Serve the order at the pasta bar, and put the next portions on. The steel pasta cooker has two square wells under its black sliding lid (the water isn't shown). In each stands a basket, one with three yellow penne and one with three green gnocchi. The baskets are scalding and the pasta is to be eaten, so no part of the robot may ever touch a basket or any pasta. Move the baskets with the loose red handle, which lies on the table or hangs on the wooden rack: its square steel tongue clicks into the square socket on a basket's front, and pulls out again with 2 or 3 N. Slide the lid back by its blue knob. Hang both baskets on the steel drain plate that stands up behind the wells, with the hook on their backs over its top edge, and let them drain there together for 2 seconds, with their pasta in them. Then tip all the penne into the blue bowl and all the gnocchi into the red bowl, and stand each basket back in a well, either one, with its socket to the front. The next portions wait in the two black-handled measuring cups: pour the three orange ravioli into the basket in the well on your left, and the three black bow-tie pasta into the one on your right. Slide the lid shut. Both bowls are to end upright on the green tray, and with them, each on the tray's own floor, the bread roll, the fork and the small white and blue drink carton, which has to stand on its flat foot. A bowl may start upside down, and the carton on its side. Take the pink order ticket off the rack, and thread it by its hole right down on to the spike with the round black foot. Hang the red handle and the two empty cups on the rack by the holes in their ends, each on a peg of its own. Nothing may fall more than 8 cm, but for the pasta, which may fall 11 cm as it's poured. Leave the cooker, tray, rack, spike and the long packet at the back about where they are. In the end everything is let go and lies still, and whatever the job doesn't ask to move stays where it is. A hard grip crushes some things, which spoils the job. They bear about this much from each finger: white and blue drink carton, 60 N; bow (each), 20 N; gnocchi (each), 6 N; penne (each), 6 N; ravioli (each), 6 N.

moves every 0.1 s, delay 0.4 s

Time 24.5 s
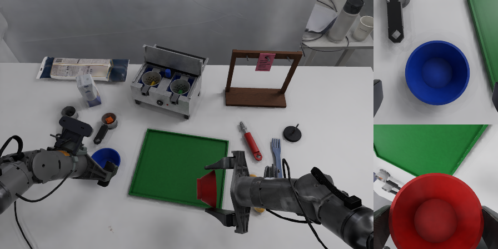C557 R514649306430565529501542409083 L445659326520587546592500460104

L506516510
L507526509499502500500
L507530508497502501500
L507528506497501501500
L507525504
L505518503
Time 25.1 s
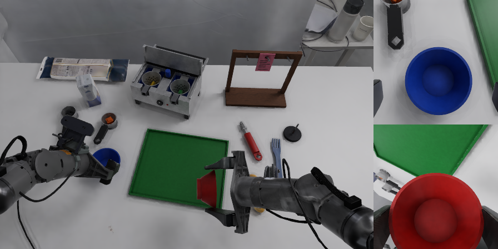C557 R514649306430565529501542409083 L446663329521585548592500460104

L504514502
L504510501
L504507500
L504505499
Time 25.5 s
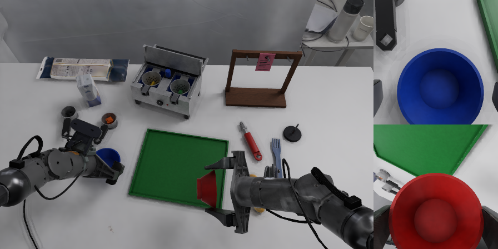C557 R514649306430565529501542409083 L447670332520586546592500460104

L504504498
L504504498
L503504498
L503503499499501500467
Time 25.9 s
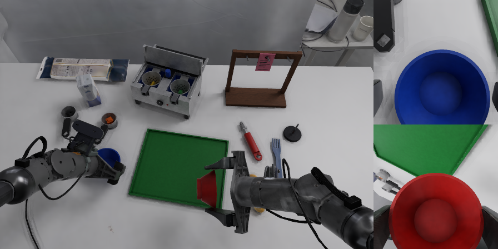C557 R514649306430565529501542409083 L447672332520586546592500460104

L502502499499501500467
L501501499500501500481
L501501499499501500489
L501501500499500500489
